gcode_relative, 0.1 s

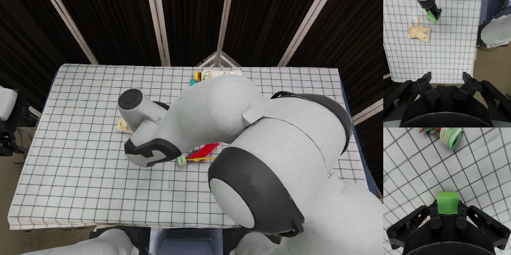R 407 148 30, 0 1 -100, -86 51 0, 43. L 319 430 303, -1 0 -100, -100 0 1, 85. Camera 124 -23 846, 38 1 -92, 2 -100 0

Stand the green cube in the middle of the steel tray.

T1 G91 G1 X-0.3 Y-0.2 Z8.7 A0.0 B0.0 C0.0 S3.1
T2 G91 G1 X0.1 Y0.3 Z-0.3
